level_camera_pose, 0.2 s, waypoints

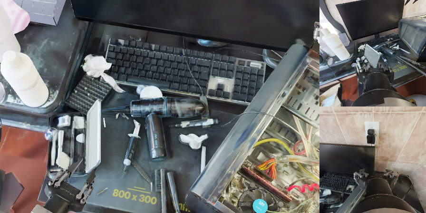R 375 685 490, 4 61 79, 100 -1 -5, 102. L -168 900 247, 31 53 79, 87 17 -46, 37. Camera 975, 0 91 40, 100 0 0
R594671373504561579600499495102 L458725312531553579587517454037

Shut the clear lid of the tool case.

L455723311531553579593498464030
